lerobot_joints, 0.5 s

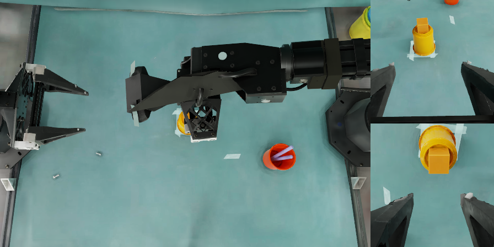R joints -1 19 -7 0 80 -7, 10 -27 149, 1 -2 -100, 100 9 0, 44. L joints -1 -55 77 3 -2 -3, 0 207 190, -2 -94 -35, -100 2 -1, 66. Camera -132 6 668, 21 -1 -98, -1 -100 1
{"right_j1.pos": -1.1, "right_j2.pos": 19.0, "right_j3.pos": -6.9, "right_j4.pos": -0.2, "right_j5.pos": 79.7, "right_j6.pos": -6.8, "right_grip.pos": 67, "left_j1.pos": -0.9, "left_j2.pos": -55.3, "left_j3.pos": 77.1, "left_j4.pos": 3.3, "left_j5.pos": -2.4, "left_j6.pos": -2.8, "left_grip.pos": 99}

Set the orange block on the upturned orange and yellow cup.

{"right_j1.pos": -1.3, "right_j2.pos": 17.7, "right_j3.pos": -7.5, "right_j4.pos": -0.2, "right_j5.pos": 80.0, "right_j6.pos": -6.9, "right_grip.pos": 68, "left_j1.pos": -0.9, "left_j2.pos": -55.3, "left_j3.pos": 77.1, "left_j4.pos": 3.3, "left_j5.pos": -2.4, "left_j6.pos": -2.8, "left_grip.pos": 100}
